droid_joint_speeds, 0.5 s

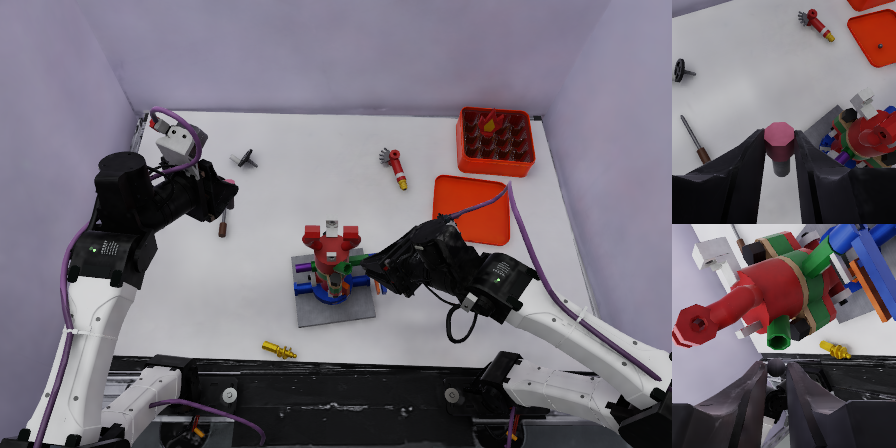R joints 49 58 52 -36 5 92, 187 -53 226, 56 50 -66, -45 -49 -75, 13. L joints -6 55 65 -31 27 -1, 284 196 337, 78 -54 -31, -52 -84 16, 20. Camera -166 15 965, 51 0 -86, 0 -100 0

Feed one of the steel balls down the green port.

[0.01, 0.03, -0.09, 0.12, -0.04, 0.02, 1.00, 0.00, 0.00, 0.00, 0.00, 0.00, 0.00, 1.00]
